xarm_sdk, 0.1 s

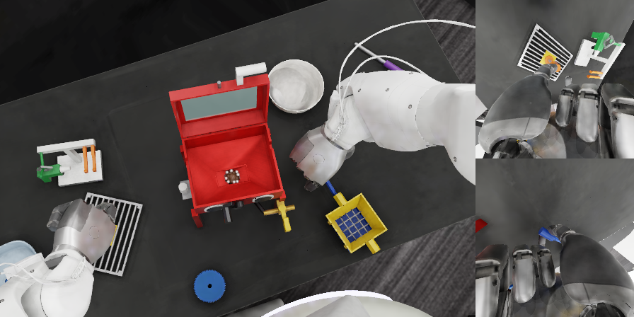R 415 -208 37, 14 -16 -98, 13 -97 18, 14, tips -48 -84 194, -44 -103 195, -24 -75 100, -4 -78 94, 14 -85 84. L 465 251 115, 45 29 -84, 72 -68 15, 32, tips -47 76 198, -46 117 198, -22 76 100, -2 78 94, 15 87 84. Camera 225 53 964, 29 -11 -95, -37 -93 0
right.set_servo_cartesian([415.1, -207.7, 37.4, 169.4, -6.6, 9.0])
right.set_gripper_position(125)
right.move_thumb(-47.6, -83.9, 194.4)
right.move_index(-43.6, -103.0, 194.7)
right.move_middle(-24.3, -75.5, 99.8)
right.move_ring(-4.3, -77.9, 93.7)
right.move_little(14.3, -85.2, 84.1)
left.set_servo_cartesian([464.9, 251.2, 114.9, 169.8, -31.0, 52.1])
left.set_gripper_position(283)
left.move_thumb(-47.2, 76.5, 197.7)
left.move_index(-46.4, 117.4, 197.8)
left.move_middle(-22.2, 76.1, 99.9)
left.move_ring(-2.3, 78.2, 93.9)
left.move_little(14.7, 87.2, 84.1)

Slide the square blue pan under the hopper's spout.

right.set_servo_cartesian([418.7, -211.6, 37.5, 169.4, -6.6, 6.6])
right.set_gripper_position(4)
right.move_thumb(-47.7, -83.6, 194.6)
right.move_little(14.3, -85.3, 84.0)
left.set_servo_cartesian([464.7, 251.4, 114.7, 169.8, -31.0, 52.2])
left.set_gripper_position(306)
left.move_thumb(-46.9, 77.0, 197.5)
left.move_index(-46.1, 116.7, 197.6)
